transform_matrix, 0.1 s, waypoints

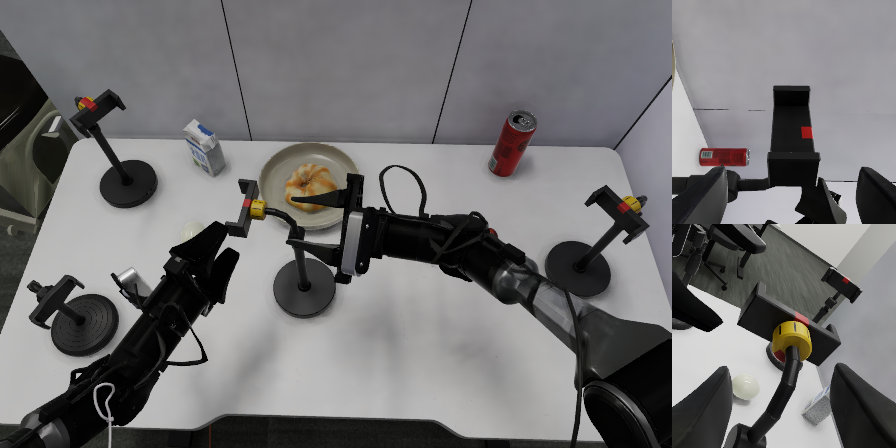R 329 62 273, 22 96 -16, 82 -10 56, 49. L 294 163 264, 89 -45 1, 0 0 100, 66. Camera -9 -4 846, 51 2 -86, 4 -100 -1
right matrix: -0.526 0.821 0.220 0.329 0.252 -0.097 0.963 0.062 0.812 0.562 -0.156 0.273; gripper: 0.049
left matrix: 0.448 -0.004 0.894 0.294 0.894 0.004 -0.448 0.163 -0.002 1.000 0.005 0.264; gripper: 0.066

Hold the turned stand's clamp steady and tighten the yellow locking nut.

right matrix: -0.513 0.829 0.225 0.335 0.251 -0.106 0.962 0.061 0.821 0.550 -0.153 0.274; gripper: 0.050
left matrix: 0.449 -0.015 0.893 0.298 0.893 0.001 -0.449 0.161 0.006 1.000 0.014 0.266
